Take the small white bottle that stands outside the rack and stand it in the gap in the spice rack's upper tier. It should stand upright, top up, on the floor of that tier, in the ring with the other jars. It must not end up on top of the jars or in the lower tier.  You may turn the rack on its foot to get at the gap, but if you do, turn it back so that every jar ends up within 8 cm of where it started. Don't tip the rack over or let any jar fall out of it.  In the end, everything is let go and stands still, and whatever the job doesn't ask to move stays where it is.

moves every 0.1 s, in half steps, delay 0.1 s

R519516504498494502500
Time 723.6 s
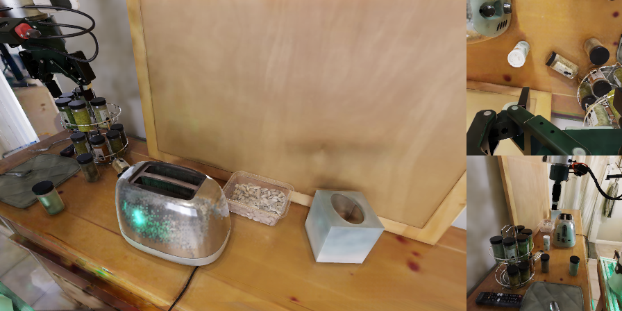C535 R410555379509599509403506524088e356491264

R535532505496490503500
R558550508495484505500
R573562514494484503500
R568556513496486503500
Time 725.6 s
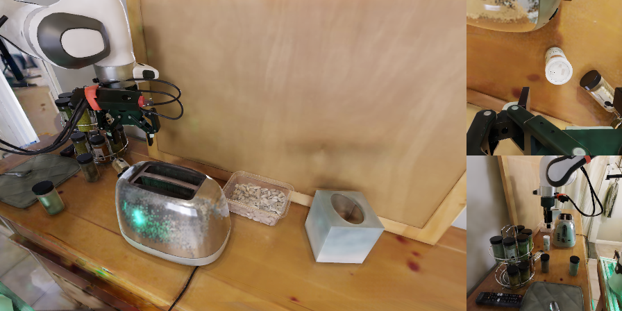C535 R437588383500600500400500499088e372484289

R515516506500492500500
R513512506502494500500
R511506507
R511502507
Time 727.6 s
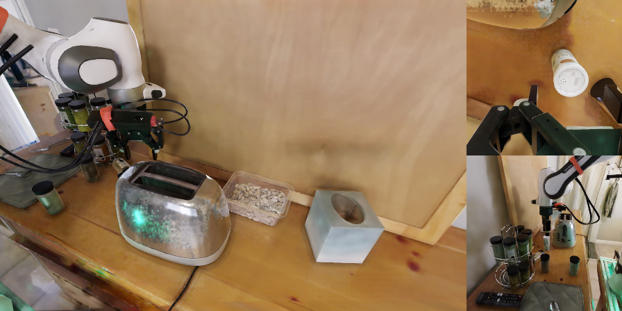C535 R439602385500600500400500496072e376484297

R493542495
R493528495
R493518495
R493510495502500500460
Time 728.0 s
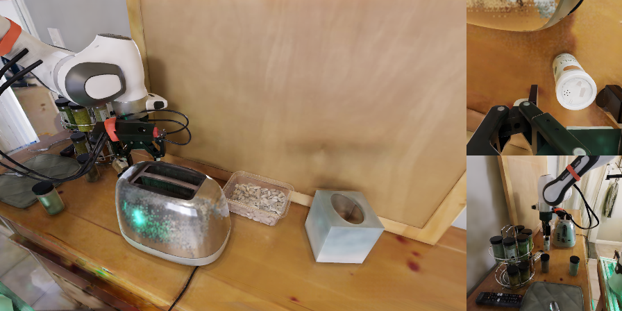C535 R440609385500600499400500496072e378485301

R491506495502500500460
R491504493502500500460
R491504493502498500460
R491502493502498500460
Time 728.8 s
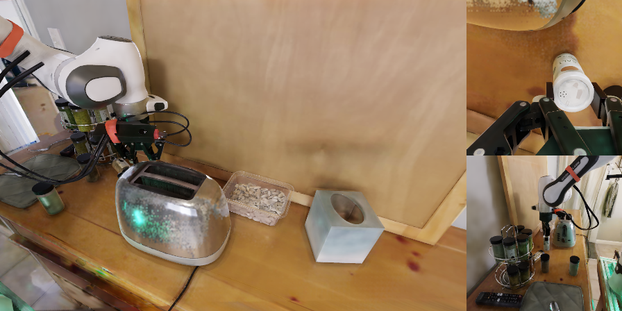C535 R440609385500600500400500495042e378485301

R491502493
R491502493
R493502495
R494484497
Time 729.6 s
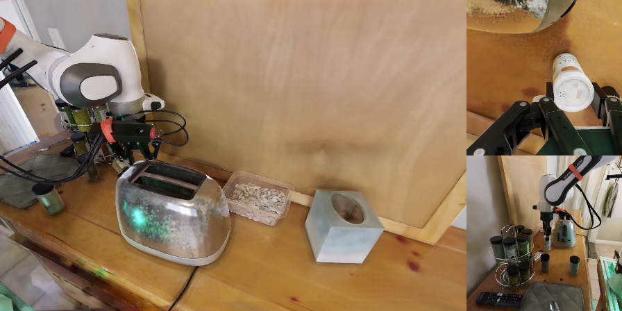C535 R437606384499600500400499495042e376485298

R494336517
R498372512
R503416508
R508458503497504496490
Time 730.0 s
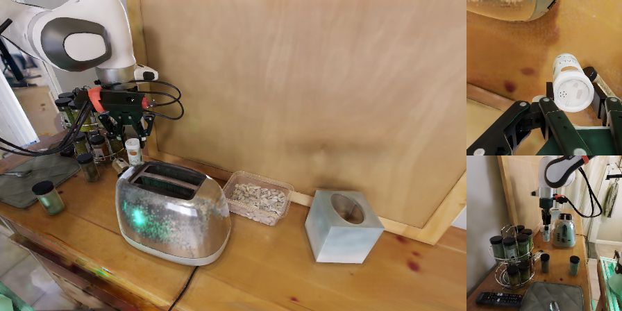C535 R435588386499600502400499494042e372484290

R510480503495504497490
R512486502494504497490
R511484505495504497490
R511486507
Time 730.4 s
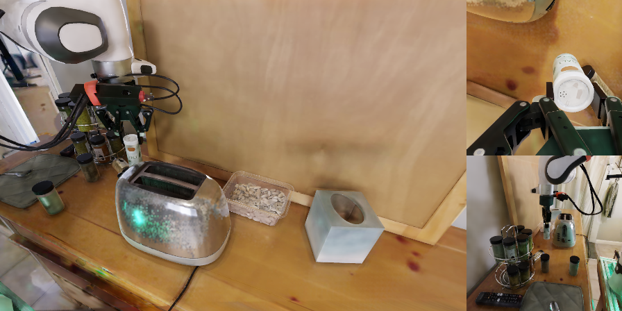C535 R435586385499600501400500494042e372484289

R507492507
R505498503
R504502499
R502504498
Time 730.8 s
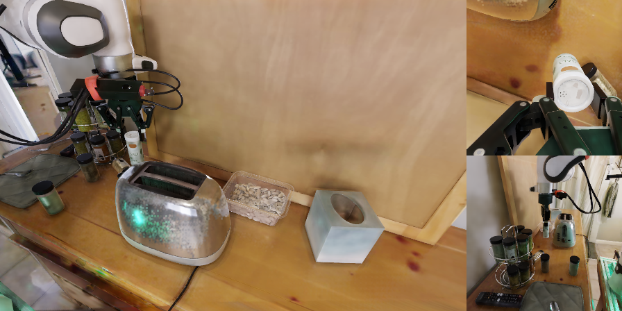C535 R436584386500600500400500495042e372484290

hold
hold
hold
hold
hold
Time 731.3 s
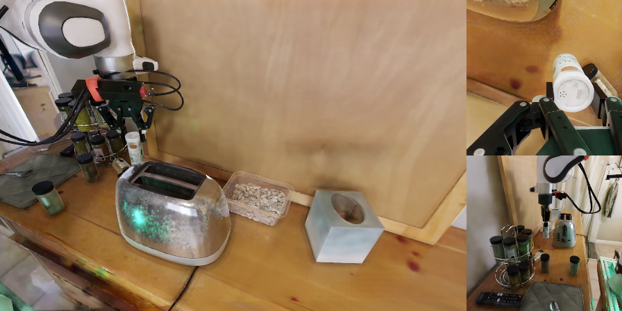C535 R436584386500600500400500496042e372484290

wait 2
R483476510
R468454520
R450428533500506500490
R437408541500514502490
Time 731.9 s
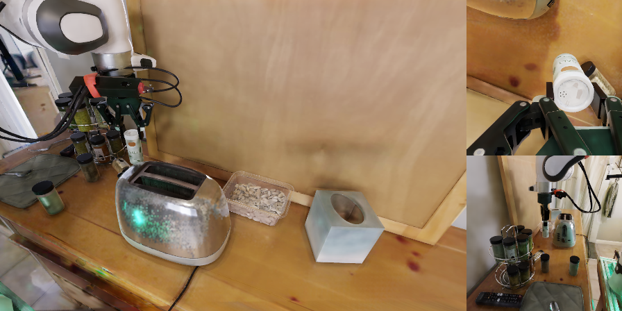C535 R435582388501600500400501495042e371484290

R424392551502522502490
R415384556502526502490
R409380561503530504490
R407380561503530504490
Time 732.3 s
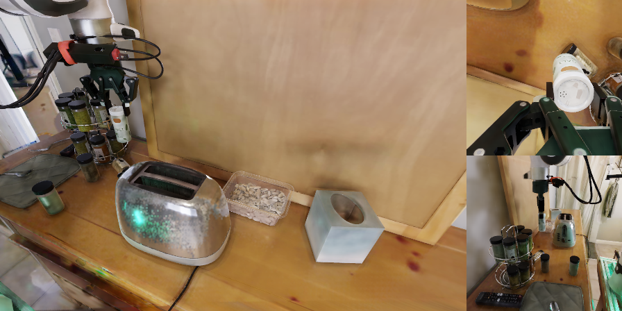C535 R425566394503600499400503506042e369484289

R410382563501530504490
R412382564501530504490
R413388572501532506490
R415394584501532506490
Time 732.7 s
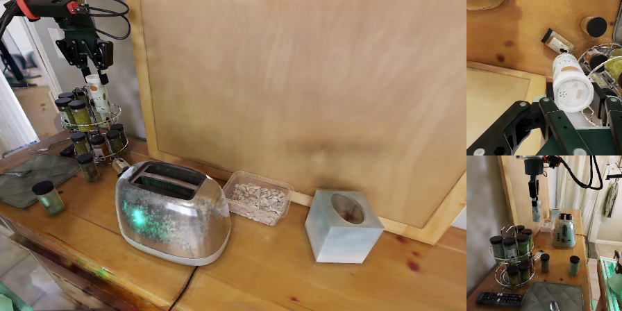C535 R412548402504600500402504521042e367484290

R428418593499528506490
R441440599497524506490
R451458601497522506490
R469478581497516508490
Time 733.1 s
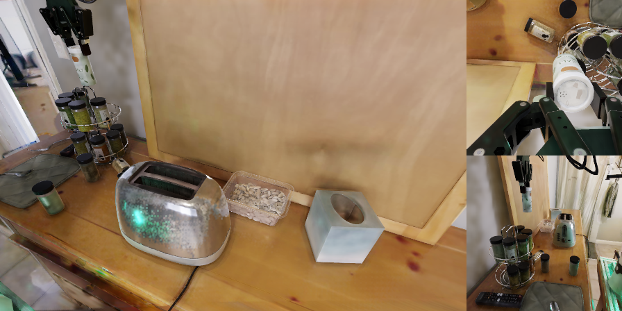C535 R401534412505600501406505534042e368484297

R477494586497514506490
R484504591497516506490
R482508603497518505490
R485508583497514505490
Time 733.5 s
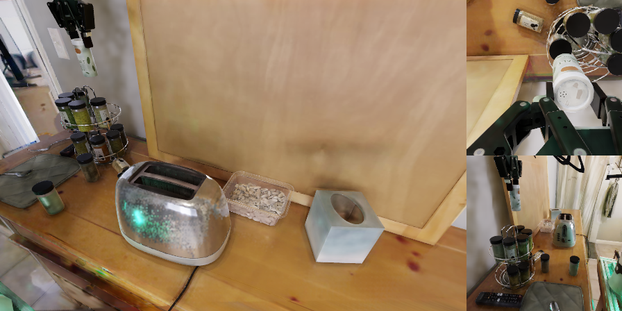C535 R399533423504600500409503542042e371485308

R487526583496514503490
R493542580498516500490
R493550580498518500490
R495570565500520500490
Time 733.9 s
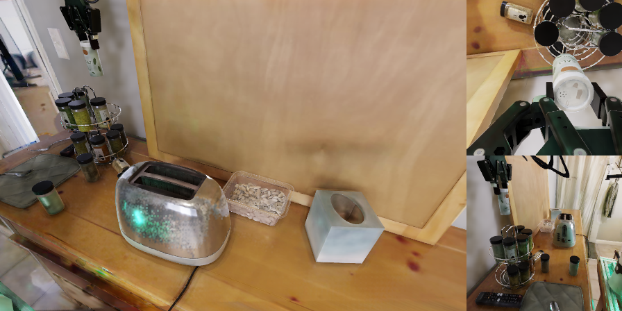C535 R397536433502600498413503549042e374488318

R497582553500520500490
R499578536502518498490
R497574523502514498490
R496566513502508498490
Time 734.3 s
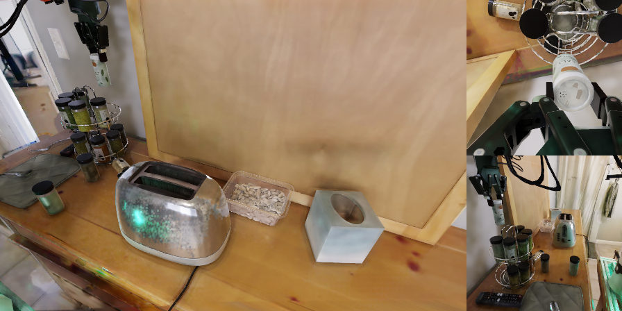C535 R398547440502600497418503557042e376490324

R495558507502506498490
R495550505
R495536505
R494532503
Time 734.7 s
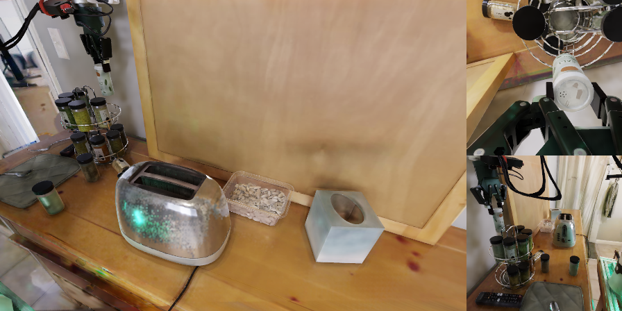C535 R398554441502600496420504560042e376491325

R494530503
R494530503
R496530503
R496530503
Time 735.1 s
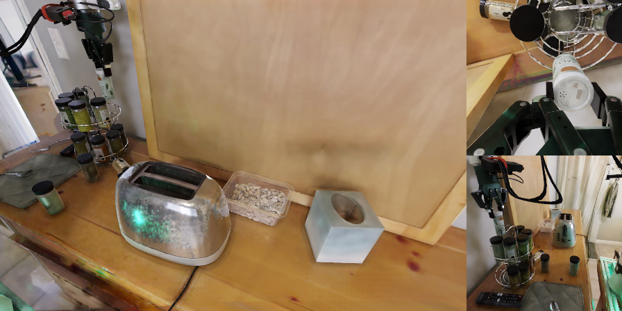C535 R398557441502600496420504560042e376491325

R496528503
R496524503
R496518501
R496512501
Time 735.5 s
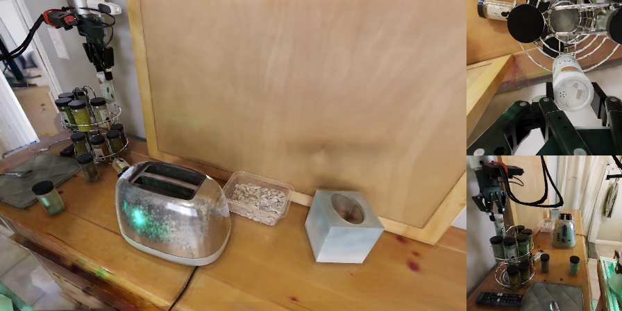C535 R398560441502600496420504560042e376491325

R496510503
R496508503
R496508503
R496508501
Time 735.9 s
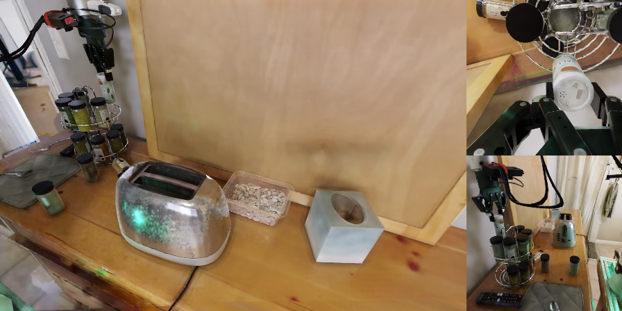C535 R398561441502600497420504560042e376491325

R497504496
R499500496
R499498496
hold
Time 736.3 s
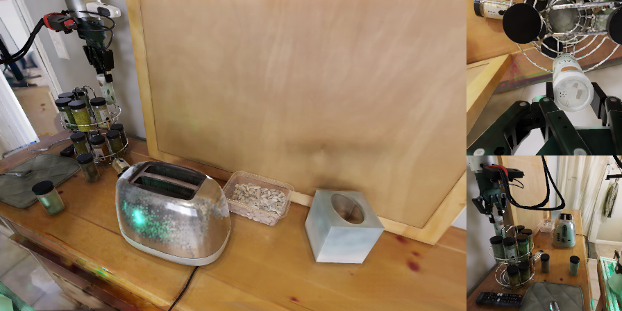C535 R397562441503600497420504560042e375490324

hold
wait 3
R500506500
R500512498
R500514498
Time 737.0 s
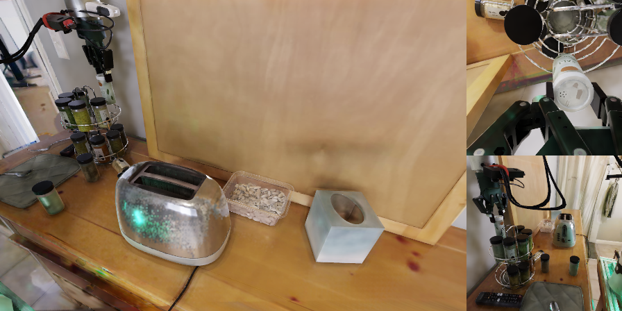C535 R397562441503600498420504560042e375490324

R499516496
R499516496
R499514496
R499514496
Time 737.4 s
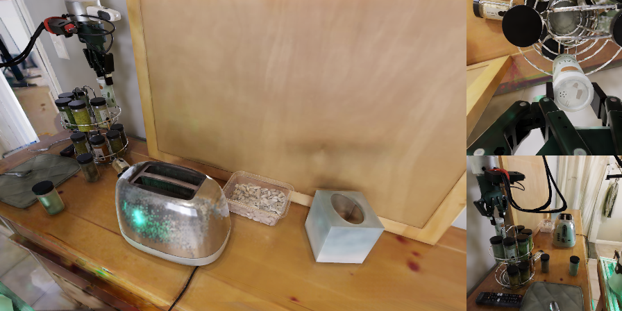C535 R397564441503600497420504560042e375490324

R500514498
R500512498
R500514498
R500514498
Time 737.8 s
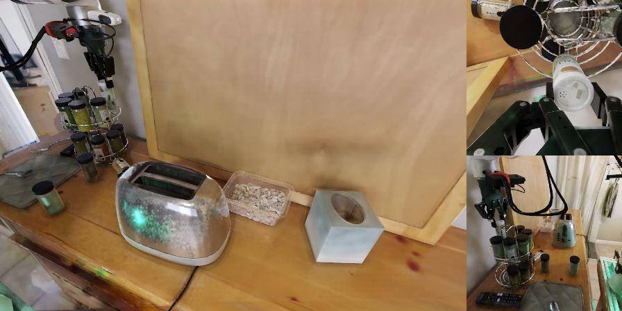C535 R397567440503600497420504560042e375490324

R500512498
R500514498
R500516500
R500514500
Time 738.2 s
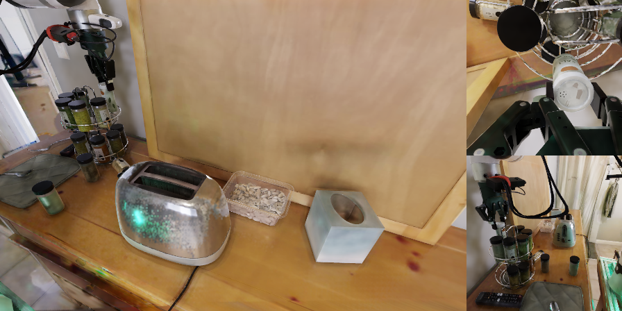C535 R397569440503600497420504560042e375490324

R502514500
R502516500
R502512502
R500512502
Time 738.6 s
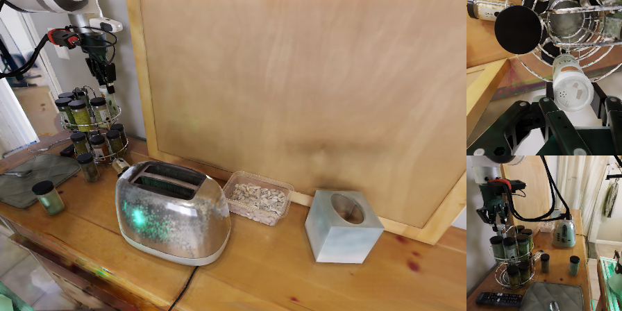C535 R397571440503600498420504560042e375490324

R500510502
R500508502
R500504502
hold
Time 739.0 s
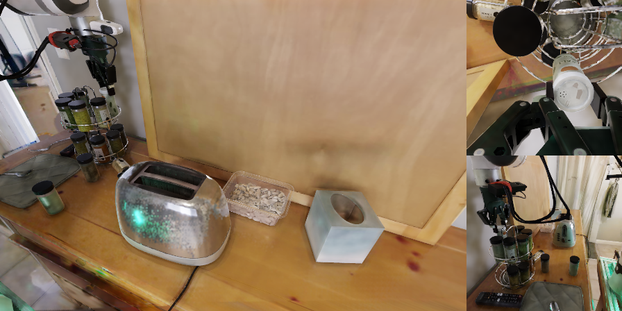C535 R397573440503600498420504560042e375490324

hold
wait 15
R500502502500500500514
R500502502500500500514
R500502502500500500514
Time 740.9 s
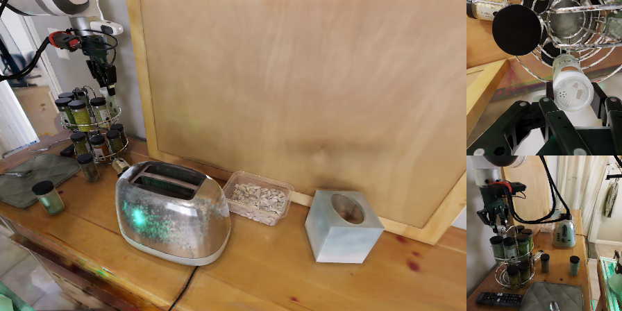C535 R397573440503600498420504560047e375490324

R500500500500500502508
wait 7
R498486498
R496472499
R495442497
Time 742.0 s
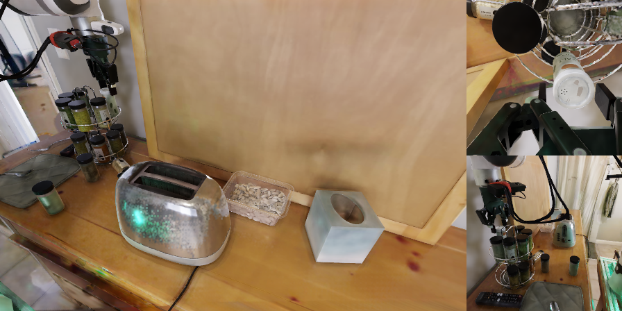C535 R398572441503600498421504561055e375490324

R493416491
R492394483
R489382477
R488382473
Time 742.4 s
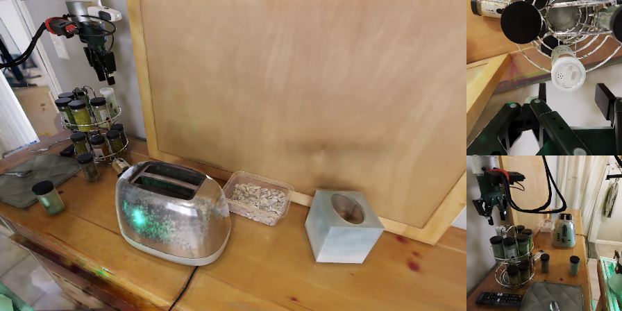C535 R398562441503600499421503561055e375490323

R486386472
R489422475
R490456483
R490484487
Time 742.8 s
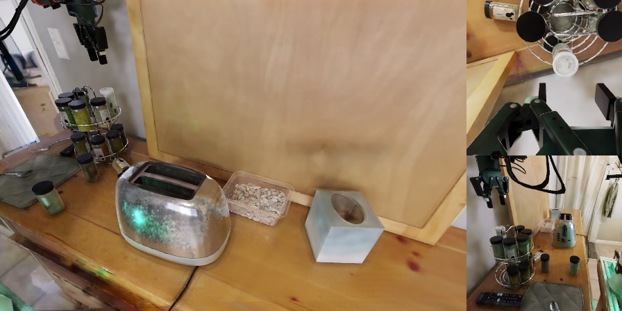C535 R397546438503600500421503561055e375489321

R492498489
R493500491
R493500491
R493498493
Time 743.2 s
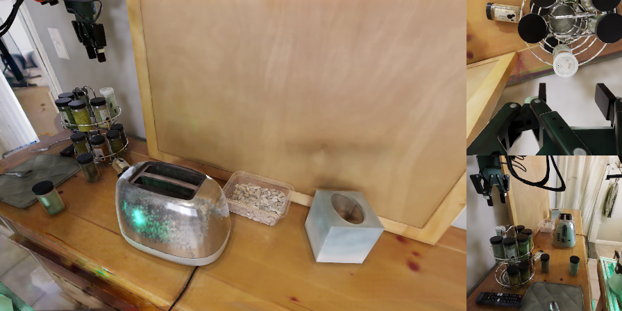C535 R397546438503600499421503561055e375489321

R495498497
R498496498
hold
hold
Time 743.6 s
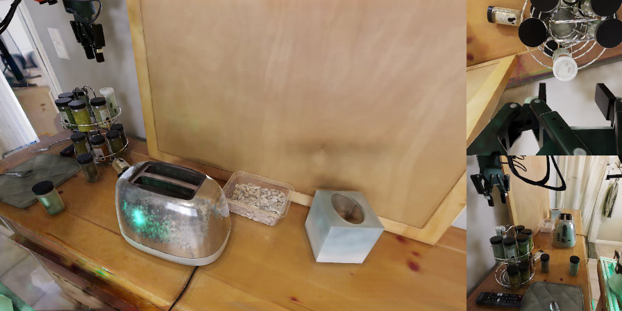C535 R396545437502600498420503560055e374489321

hold
hold
hold
hold
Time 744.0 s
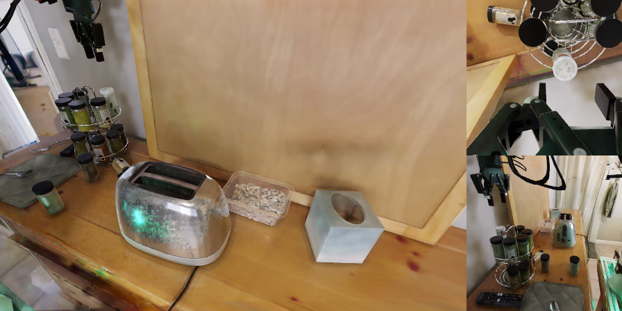C535 R396545437502600498420503560055e374489321

hold
hold
hold
hold
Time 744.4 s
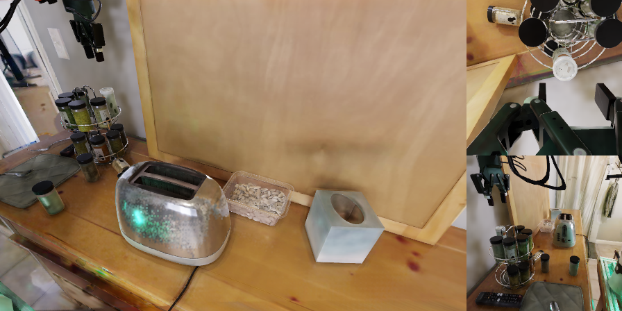C535 R396545437502600498420503560055e374489321

hold
hold
hold
hold
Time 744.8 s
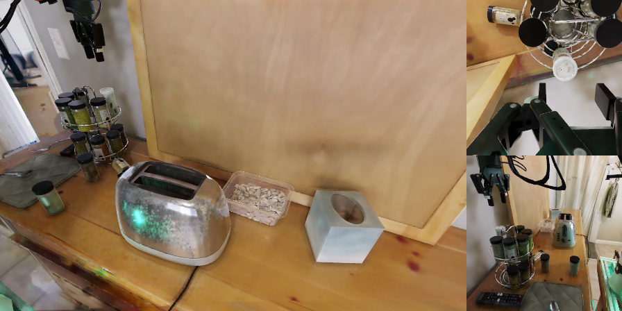C535 R396545437502600498420503560055e374489321

done
